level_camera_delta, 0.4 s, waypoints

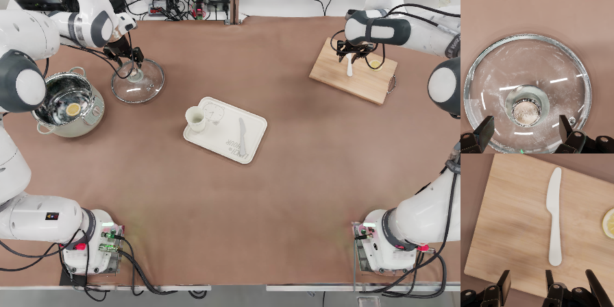R 476 941 760, 0 100 1, 99 0 -14, 43. L -427 943 741, 2 100 1, 99 -2 -11, 75. Camera 1048, -1 94 35, 100 1 0

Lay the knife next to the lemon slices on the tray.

R542508533499498500501 L496495497499499503499
